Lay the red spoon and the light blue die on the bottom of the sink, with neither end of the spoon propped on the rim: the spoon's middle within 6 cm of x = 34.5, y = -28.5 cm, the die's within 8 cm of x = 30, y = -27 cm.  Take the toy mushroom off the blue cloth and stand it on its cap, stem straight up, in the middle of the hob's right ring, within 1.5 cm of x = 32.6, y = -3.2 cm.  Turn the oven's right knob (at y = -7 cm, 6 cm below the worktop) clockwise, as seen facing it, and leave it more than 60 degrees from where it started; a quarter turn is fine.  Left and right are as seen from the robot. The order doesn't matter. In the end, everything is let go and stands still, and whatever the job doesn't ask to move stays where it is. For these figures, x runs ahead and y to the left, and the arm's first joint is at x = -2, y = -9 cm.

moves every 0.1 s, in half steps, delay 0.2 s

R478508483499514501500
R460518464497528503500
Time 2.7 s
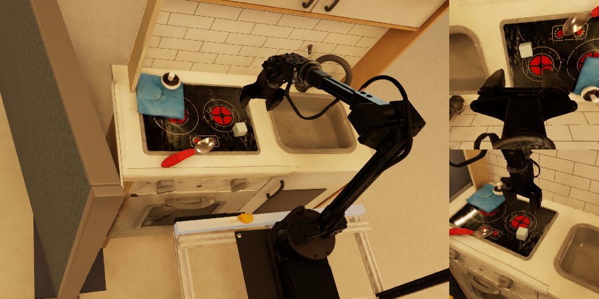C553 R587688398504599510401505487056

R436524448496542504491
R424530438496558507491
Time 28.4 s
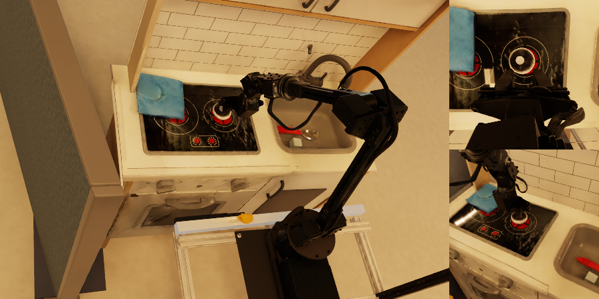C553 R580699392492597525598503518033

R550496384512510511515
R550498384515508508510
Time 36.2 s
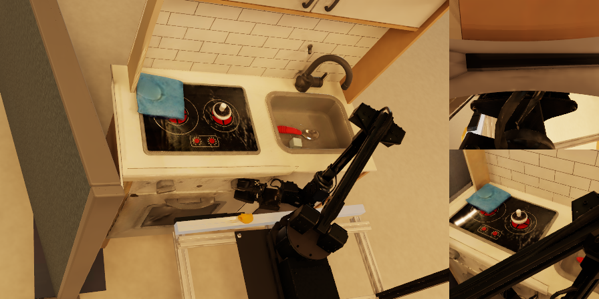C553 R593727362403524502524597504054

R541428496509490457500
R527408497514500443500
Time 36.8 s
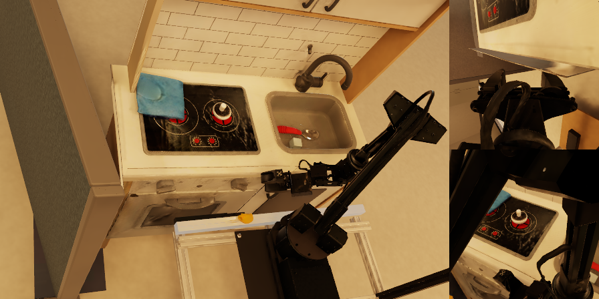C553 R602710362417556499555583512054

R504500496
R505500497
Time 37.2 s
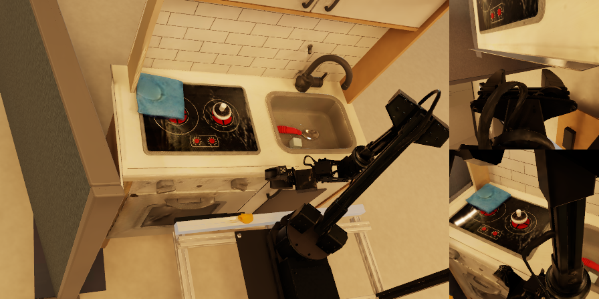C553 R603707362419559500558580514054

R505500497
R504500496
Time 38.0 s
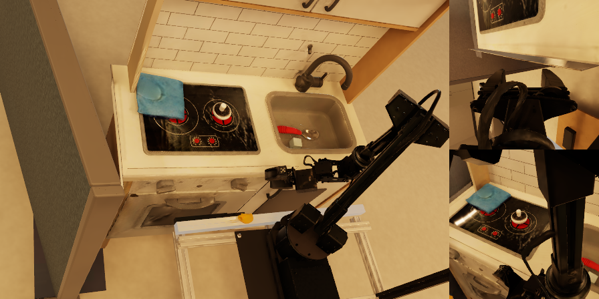C553 R603707362419559500558580514054

R505502497
R505500497
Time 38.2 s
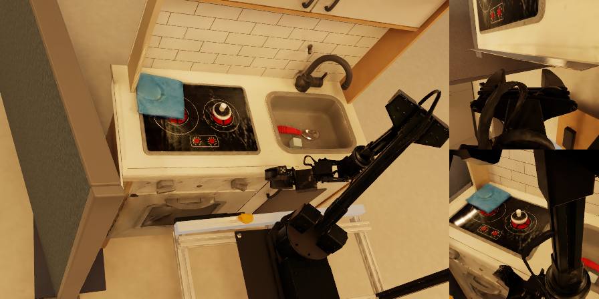C553 R603707362419559500559580514054

R505500497
R505502497
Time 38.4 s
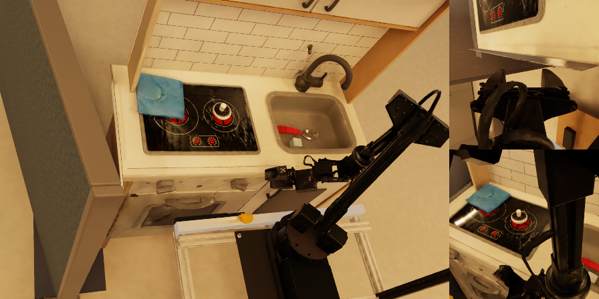C553 R603707362419559500559580514054

R505502497
R504500496
R505500497
R505500497
R505502497
done
